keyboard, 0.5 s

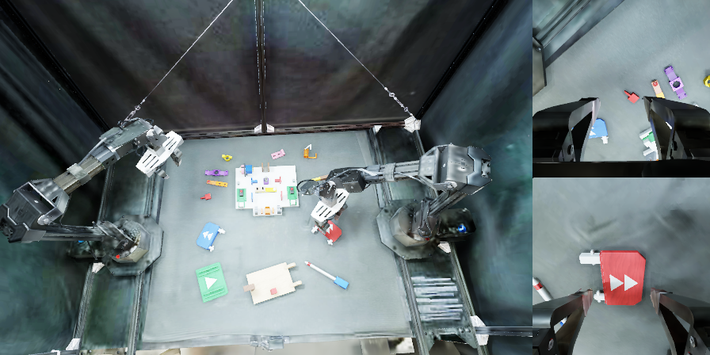R 197 1000 304, 6 95 -31, 70 18 69, 64. L -320 865 448, 0 100 0, 58 0 82, 45. Camera 1036, -2 90 43, 100 2 0

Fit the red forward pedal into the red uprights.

R> f11 w1
